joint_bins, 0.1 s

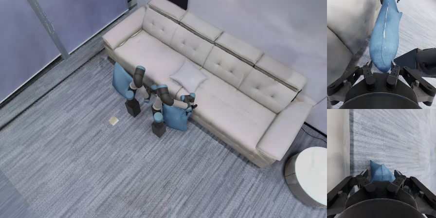R joints -216 -76 121 -118 -119 55, 341 -483 370, -49 -25 -84, -87 2 50, 85. L joints -241 -70 147 -201 -109 -1, 264 -119 351, -2 -63 -78, -91 -31 28, 59. Camera -813 -1030 2933, 35 30 -89, 64 -76 0

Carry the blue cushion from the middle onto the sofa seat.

128 128 128 128 128 128 216 128 128 128 128 128 128 59
